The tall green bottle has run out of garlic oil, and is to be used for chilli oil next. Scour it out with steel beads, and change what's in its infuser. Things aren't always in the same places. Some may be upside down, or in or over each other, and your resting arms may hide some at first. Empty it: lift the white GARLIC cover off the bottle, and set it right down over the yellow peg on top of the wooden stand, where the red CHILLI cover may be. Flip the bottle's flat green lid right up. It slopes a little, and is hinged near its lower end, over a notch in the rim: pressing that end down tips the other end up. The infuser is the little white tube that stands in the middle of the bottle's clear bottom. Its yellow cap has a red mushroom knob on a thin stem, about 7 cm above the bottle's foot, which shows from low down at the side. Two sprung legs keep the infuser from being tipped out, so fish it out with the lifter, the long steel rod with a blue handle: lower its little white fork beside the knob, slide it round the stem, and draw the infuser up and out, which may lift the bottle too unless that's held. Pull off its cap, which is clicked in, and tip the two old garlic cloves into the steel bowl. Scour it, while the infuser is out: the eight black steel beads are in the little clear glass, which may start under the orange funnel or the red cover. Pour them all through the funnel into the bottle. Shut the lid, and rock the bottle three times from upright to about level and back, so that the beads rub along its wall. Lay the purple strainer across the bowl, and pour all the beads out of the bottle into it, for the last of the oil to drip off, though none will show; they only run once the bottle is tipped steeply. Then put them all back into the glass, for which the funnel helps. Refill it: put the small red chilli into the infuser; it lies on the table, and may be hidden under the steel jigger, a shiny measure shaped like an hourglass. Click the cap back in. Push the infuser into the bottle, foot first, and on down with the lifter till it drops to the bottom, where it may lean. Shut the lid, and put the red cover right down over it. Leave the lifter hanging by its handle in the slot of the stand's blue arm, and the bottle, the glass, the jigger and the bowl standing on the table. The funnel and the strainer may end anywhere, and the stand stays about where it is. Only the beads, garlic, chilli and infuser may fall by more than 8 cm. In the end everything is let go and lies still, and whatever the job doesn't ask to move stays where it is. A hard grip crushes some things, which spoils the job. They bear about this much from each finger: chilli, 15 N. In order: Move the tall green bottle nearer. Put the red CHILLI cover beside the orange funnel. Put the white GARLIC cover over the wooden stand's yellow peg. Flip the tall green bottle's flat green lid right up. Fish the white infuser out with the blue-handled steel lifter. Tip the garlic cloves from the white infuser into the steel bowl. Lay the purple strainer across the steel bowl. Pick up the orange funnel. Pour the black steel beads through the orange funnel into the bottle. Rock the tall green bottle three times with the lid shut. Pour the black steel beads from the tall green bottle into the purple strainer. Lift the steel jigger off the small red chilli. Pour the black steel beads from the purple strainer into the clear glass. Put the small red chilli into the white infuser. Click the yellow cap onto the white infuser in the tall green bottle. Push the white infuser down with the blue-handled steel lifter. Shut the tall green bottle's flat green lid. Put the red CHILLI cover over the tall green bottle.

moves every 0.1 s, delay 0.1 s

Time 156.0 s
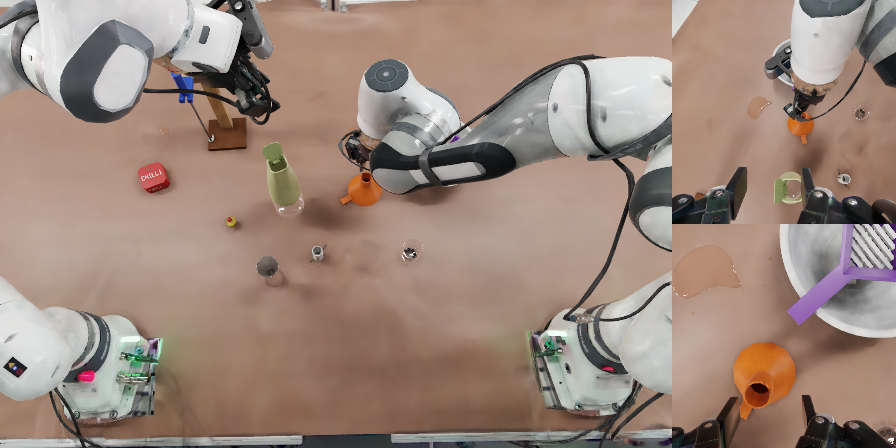C570 R517742368501600499589499454052e595609309 L467660363543588519537503407045e361595261

R487514505 L505481492498509496500
R487515505 L507483492498507496500
R487513505 L508486492497506496500
R487511505 L509487493497505496500
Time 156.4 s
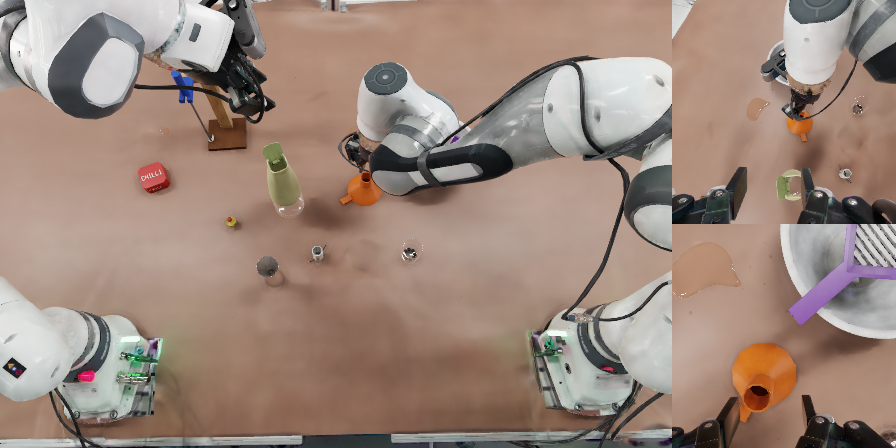C570 R517744368501600499589499454052e595610310 L467658363544588519533504406045e360595261

R487508505 L508487493497505496500
R487507505 L508487494497505496500
R488506504 L507488495497504496500
R492505503 L505492498498502497500
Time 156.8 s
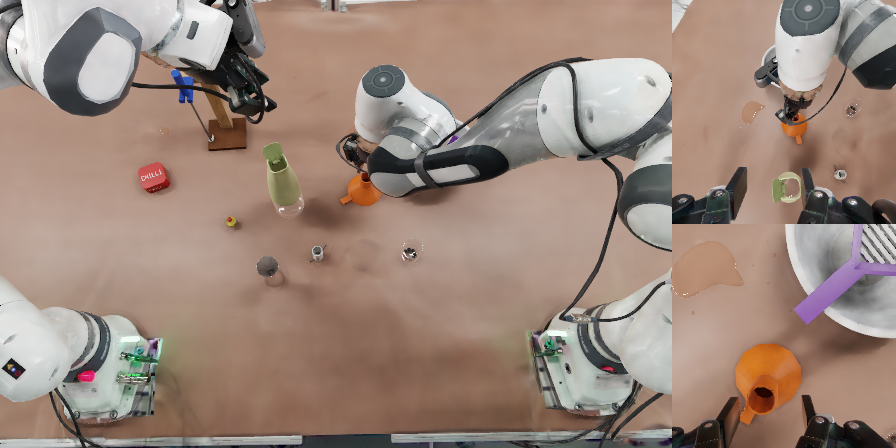C570 R514745368500600500588500453052e593611310 L468656362547587516530501405045e359595261

R496503502 L503496499
hold
L501502500
R501498500 L501502501
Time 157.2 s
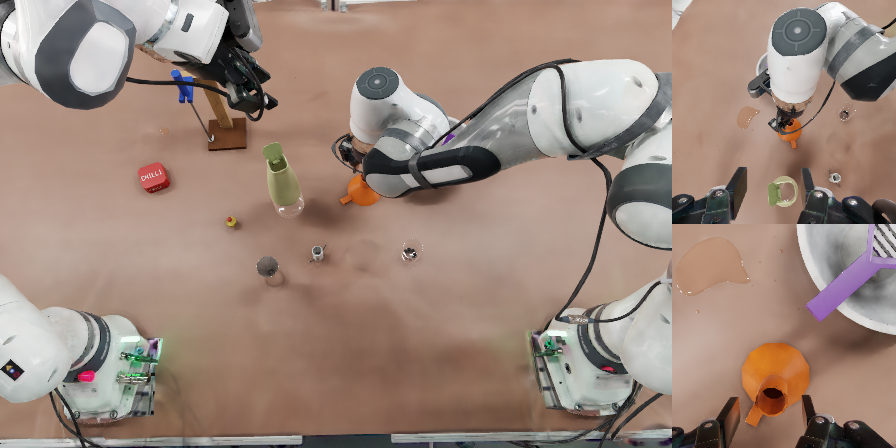C570 R513746369500600500588500453052e592612311 L469655361548586514529500404045e359595261

R501498499 L500502501
R502498499 L500502501
R502498499 L500502501
R502498498 L500502501
R502498498 L500502501
R502498498 L500502501
R502498498 L500502501
R502506499 L500502501
R502512499
R502517499
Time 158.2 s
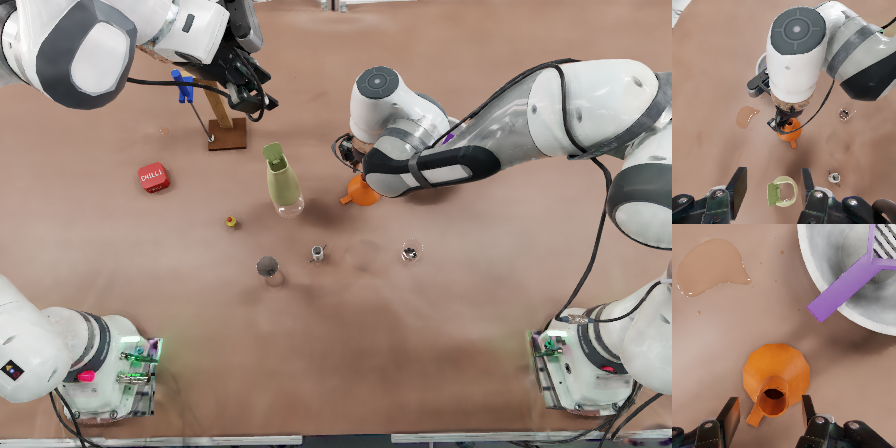C570 R513746369500600500588500453052e592613312 L469655361548587514529499404045e359595262

R501517500
R500518501
R499517501500499500500
R499517502
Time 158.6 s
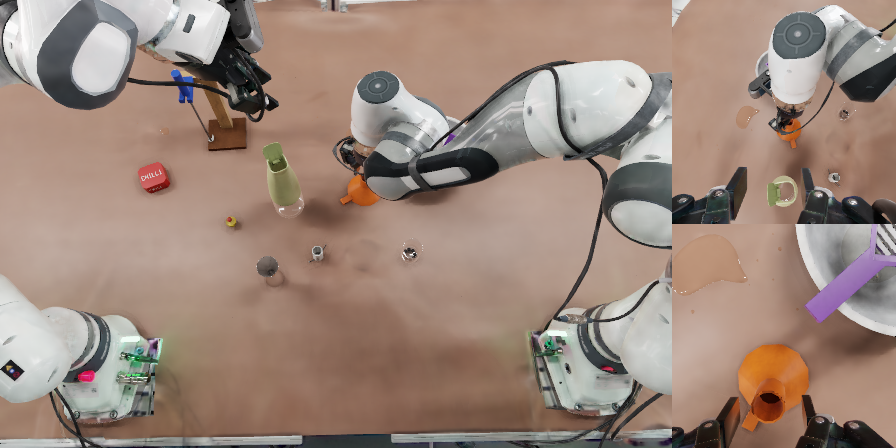C570 R513749369500600500589500453052e591613312 L469655361548587514529499404045e359595262

R499517502
R499515502
R499514502
R498514502
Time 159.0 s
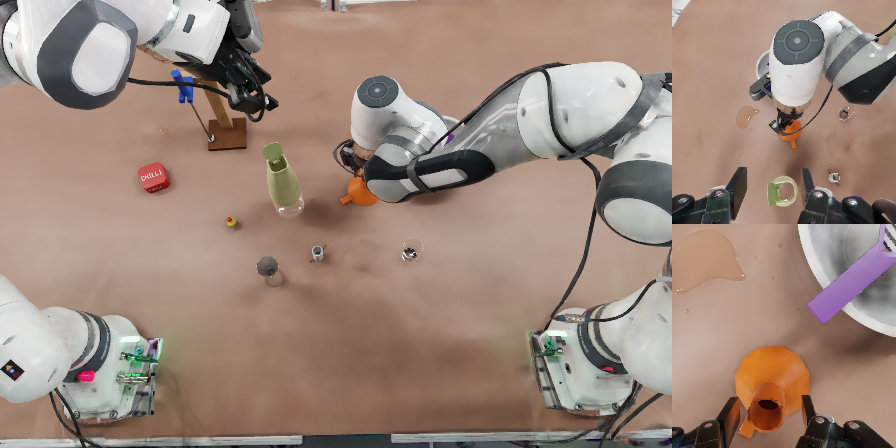C570 R514752369501600500589500454052e590615313 L469655361548587514529499404045e359595262

R498512502
R498510502
R498508502
R498507502
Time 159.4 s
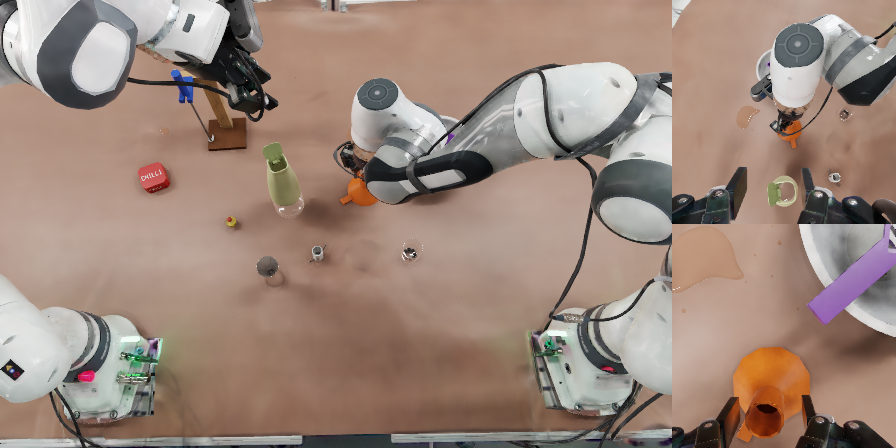C570 R514754369500600500589500454052e590615314 L469655361548587514529499404045e359595262

R498506502
R498504501
R498502501
R498500501
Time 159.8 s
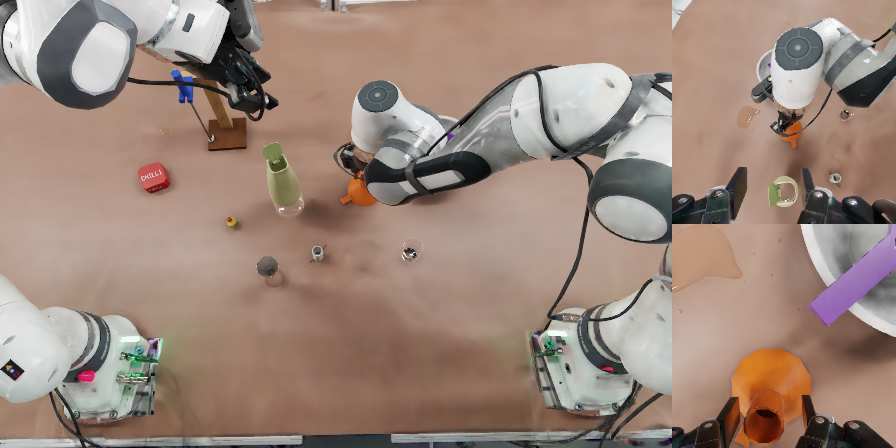C570 R514755369500600500589500454052e589616314 L469655362548587514529500404045e359595262

R498499501
hold
hold
hold
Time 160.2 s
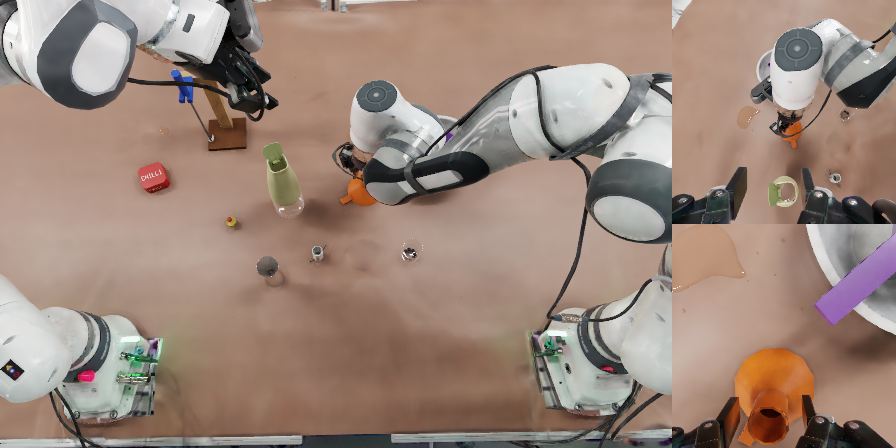C570 R513755369500600500589500454052e589616314 L469655362548587514529500404045e359595262

hold
R501500500499500500460
R501500500499500500460
R501500500499500500460
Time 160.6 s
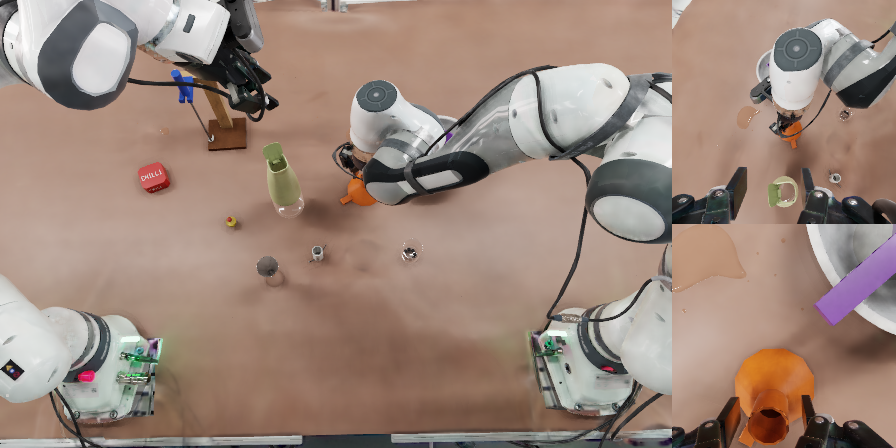C570 R513755369500600500589500454035e589616314 L469655361548587514529500404045e359595262

R501500499499500500465
R501500499499500500470
R501500499499500500470
R501500499499500500471
